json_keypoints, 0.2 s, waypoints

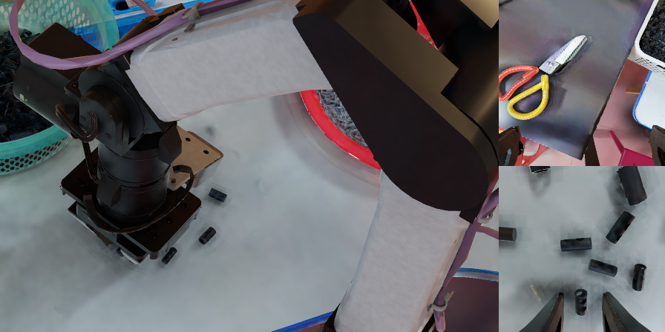R 247 -201 14, -1 1 -100, -99 -11 1, 26. L 270 271 312, 47 0 -88, 1 -100 1, 90. Camera -16 97 765, 27 -49 -83, -74 -66 15
{"right": {"points": [247.9, -202.4, 134.3, 269.8, -198.6, 14.1, 223.9, -203.4, 14.4]}, "left": {"points": [213.0, 271.6, 417.3, 270.6, 216.5, 312.1, 269.5, 326.1, 311.2]}}

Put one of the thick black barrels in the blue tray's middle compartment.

{"right": {"points": [246.4, -202.3, 133.8, 257.4, -200.1, 13.8, 234.7, -202.7, 13.8]}}
